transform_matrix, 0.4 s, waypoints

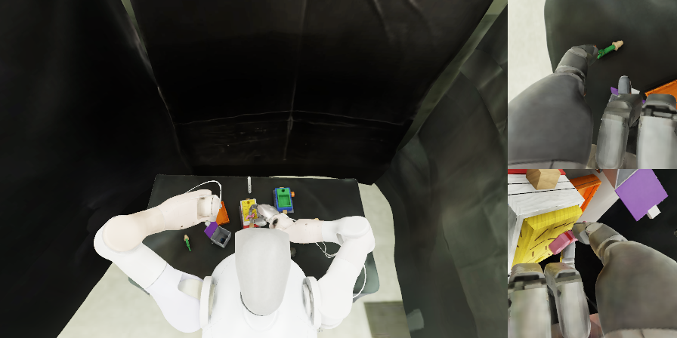R 429 39 112, 6 70 -71, -100 10 1, 7, tips -39 -89 194, -39 -102 193, -22 -78 97, -3 -80 91, 16 -85 80. L 356 277 245, 7 77 -63, 49 -58 -65, 44, tips -48 71 197, -46 125 198, -25 78 97, -3 80 93, 15 86 83. Camera -113 10 1352, 56 0 -83, 0 -100 -1
right matrix: -0.074 -0.995 0.062 0.429 -0.703 0.096 0.705 0.039 -0.708 0.008 -0.707 0.112; gripper: 0.007; thumb: -0.039 -0.089 0.194; index: -0.039 -0.102 0.193; middle: -0.022 -0.078 0.097; ring: -0.003 -0.080 0.091; little: 0.016 -0.085 0.080
left matrix: 0.869 0.488 0.075 0.356 0.261 -0.583 0.769 0.277 0.419 -0.649 -0.634 0.245; gripper: 0.044; thumb: -0.048 0.071 0.197; index: -0.046 0.125 0.198; middle: -0.025 0.078 0.097; ring: -0.003 0.080 0.093; little: 0.015 0.086 0.083

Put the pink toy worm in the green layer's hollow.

right matrix: -0.071 -0.995 0.066 0.431 -0.701 0.097 0.707 0.040 -0.710 0.004 -0.704 0.141; gripper: 0.000
left matrix: 0.869 0.489 0.075 0.356 0.262 -0.583 0.769 0.277 0.421 -0.649 -0.634 0.245; gripper: 0.046; thumb: -0.047 0.071 0.197
